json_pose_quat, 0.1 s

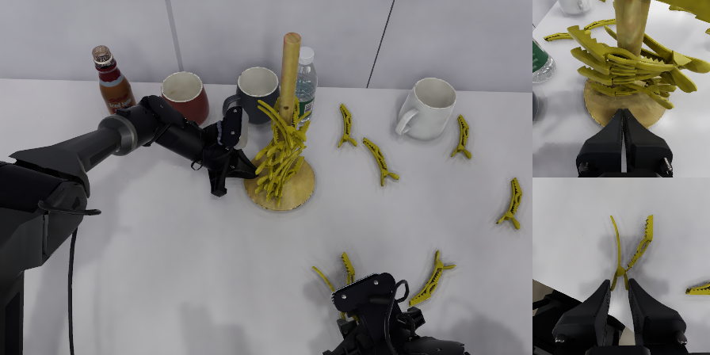R 157 -134 42, 45 21 -87, 42 -91 0, 23. L 431 29 20, 2 -72 -70, -100 -1 -2, 0. Camera 1 4 695, 53 0 -85, 2 -100 2
{"right": {"position": [0.157, -0.134, 0.042], "rotation": [0.056, -0.943, -0.210, -0.252], "gripper": 0.023}, "left": {"position": [0.431, 0.029, 0.020], "rotation": [0.266, 0.652, -0.651, 0.284], "gripper": 0.000}}

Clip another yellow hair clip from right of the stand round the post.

{"right": {"position": [0.182, -0.126, 0.109], "rotation": [0.058, -0.941, -0.217, -0.252], "gripper": 0.000}, "left": {"position": [0.429, 0.033, 0.011], "rotation": [0.261, 0.656, -0.654, 0.271]}}
